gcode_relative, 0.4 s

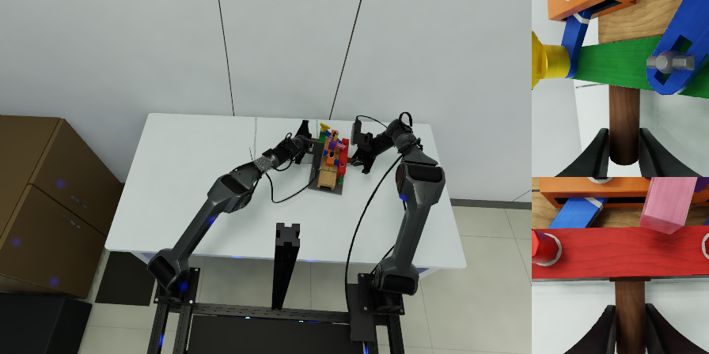R 454 -277 45, 9 37 -93, 98 -19 2, 20. L 544 -101 45, 67 -34 -66, -67 13 -73, 20. Camera -179 21 1016, 49 3 -87, 4 -100 -1

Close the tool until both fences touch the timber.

T1 G91 G1 X-6.9 Y10.1 Z3.4 A0.6 B0.0 C3.6 S0.0
T2 G91 G1 X-10.2 Y-11.7 Z21.4 A-3.6 B-1.6 C1.2 S0.0
